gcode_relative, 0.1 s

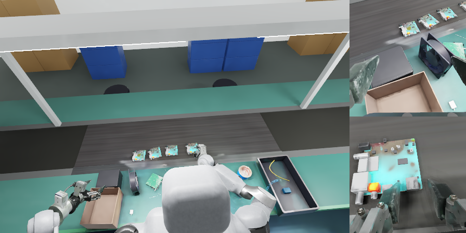R 626 -161 12, 71 1 -71, 2 -100 1, 38. L 303 447 300, 76 -32 -57, -40 -92 -1, 88. Camera -124 46 1228, 68 -3 -73, -7 -100 -2

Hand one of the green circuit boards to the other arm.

T1 G91 G1 X0.1 Y0.9 Z0.5 A0.0 B0.0 C0.0 S0.0
